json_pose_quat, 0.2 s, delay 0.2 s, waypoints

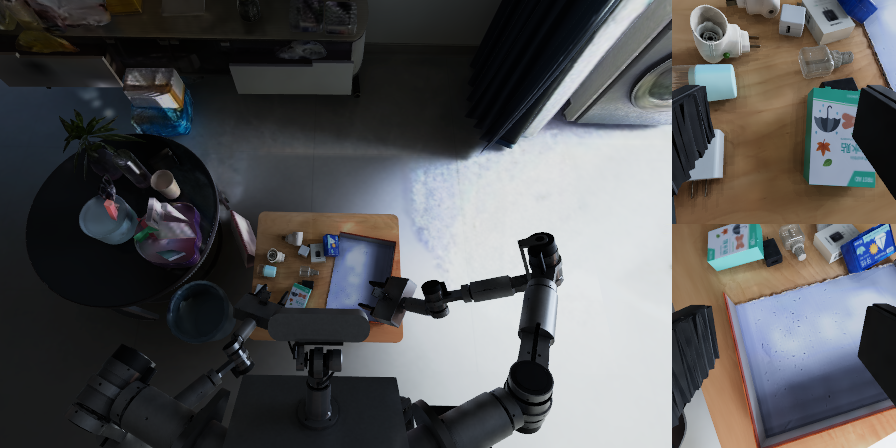R 309 -143 207, 27 58 -77, 90 -44 -1, 72. L 326 177 132, 66 -28 -70, -31 -95 9, 72. Camera 63 -20 1529, 35 -1 -94, 2 -100 1
{"right": {"position": [0.309, -0.143, 0.207], "rotation": [0.182, -0.798, -0.498, -0.286], "gripper": 0.072}, "left": {"position": [0.326, 0.177, 0.132], "rotation": [0.101, 0.913, -0.126, 0.375], "gripper": 0.072}}

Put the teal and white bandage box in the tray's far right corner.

{"right": {"position": [0.310, -0.144, 0.206], "rotation": [0.178, -0.795, -0.503, -0.289]}, "left": {"position": [0.285, 0.125, 0.070], "rotation": [0.066, 0.932, -0.163, 0.317]}}
